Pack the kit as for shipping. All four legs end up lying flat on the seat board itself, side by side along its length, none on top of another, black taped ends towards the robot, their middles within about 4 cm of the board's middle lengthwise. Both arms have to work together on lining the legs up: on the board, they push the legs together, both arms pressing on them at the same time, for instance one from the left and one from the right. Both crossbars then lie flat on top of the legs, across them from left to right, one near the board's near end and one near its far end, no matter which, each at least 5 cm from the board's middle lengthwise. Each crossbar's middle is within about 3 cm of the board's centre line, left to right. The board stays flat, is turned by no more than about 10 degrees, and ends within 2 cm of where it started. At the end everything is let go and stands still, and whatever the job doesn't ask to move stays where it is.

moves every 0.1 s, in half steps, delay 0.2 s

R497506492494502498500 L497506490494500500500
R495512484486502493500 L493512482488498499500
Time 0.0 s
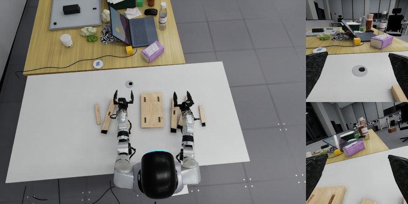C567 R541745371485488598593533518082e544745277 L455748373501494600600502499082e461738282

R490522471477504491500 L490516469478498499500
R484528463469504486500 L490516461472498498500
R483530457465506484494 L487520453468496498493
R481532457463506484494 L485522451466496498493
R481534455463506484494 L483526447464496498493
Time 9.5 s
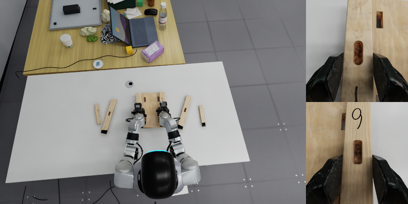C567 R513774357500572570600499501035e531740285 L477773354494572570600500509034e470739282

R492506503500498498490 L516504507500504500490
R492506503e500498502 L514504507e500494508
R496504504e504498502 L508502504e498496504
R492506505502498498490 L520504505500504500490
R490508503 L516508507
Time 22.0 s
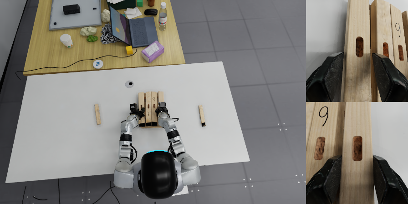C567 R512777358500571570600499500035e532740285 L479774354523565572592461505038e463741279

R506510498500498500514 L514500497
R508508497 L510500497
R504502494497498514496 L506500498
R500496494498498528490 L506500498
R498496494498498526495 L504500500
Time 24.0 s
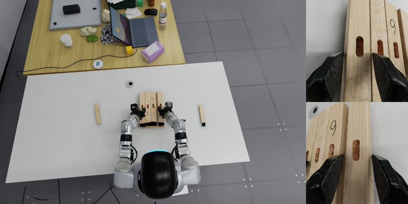C567 R511774357470565570592540502038e538742282 L481774354525565572592460504038e464741279

hold
R494500500 L506500498
R488500497 L512498499500500498500
R488502497 L510498499
R490500499 L510500499
R490500499 L506500500
R488502499 L506500500
R486500499 L508500502
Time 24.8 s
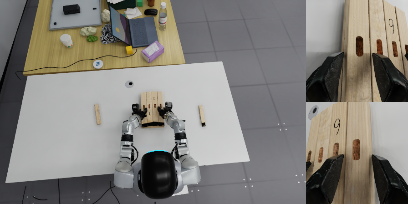C567 R511774357471565570592540501038e537742282 L483773354527565572591459503038e465741279

R484500499 L508500500
R482500499 L508500500
R482500497 L508500500
R480500497 L506500500
R480498497500494502500 L506500500
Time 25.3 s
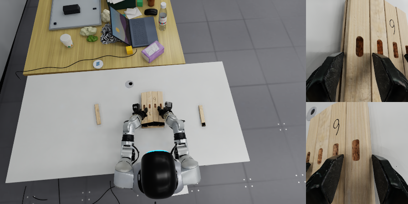C567 R511775358473565571592539499038e537742282 L484774354525565572591460505038e465741279

R480498497500494502500 L506500498
R480498497500494504500 L506500498
R482498497500494504500 L506500498
R482498495500494504500 L506498498
R482498495500494502500 L506500498
R482498497500494502500 L506500498
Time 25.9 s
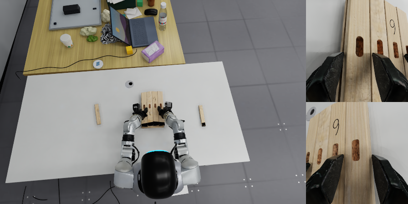C567 R511775358474565571592539499038e537742282 L484774354524565572592460505038e465741279

R482498495 L506500498
R484498495 L504500498
R484498497 L504500498
R508492497 L482494497
R530486496 L458486497
R555484493498498498500 L432486492500498504500
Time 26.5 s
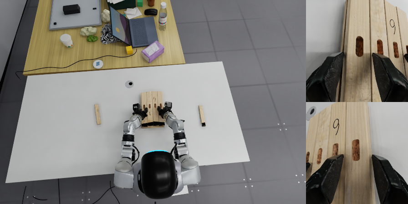C567 R511775358472565571592538501038e538742282 L484774354525565572592460504038e464741279

R575488493500502494500 L411490488499492510500
R566496496499506492500 L428498492499490510500
R563498492499504490500 L431498490499490510500
R575500489499504486500 L417502485499488514500
R565498492501504488500 L427502487499488512500
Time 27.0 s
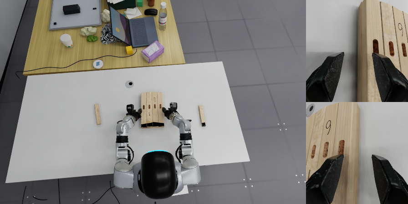C567 R519773355470567568593537504038e544742281 L474771351524566571593462503038e458741277

R567500490499504488504 L425500487499488512500
R577500489499504486500 L415500485499488514500
R573500491499506486500 L421500487499488514500
R569498488499504488500 L421498485499488514505
R579498487499504486500 L409500482499486516505
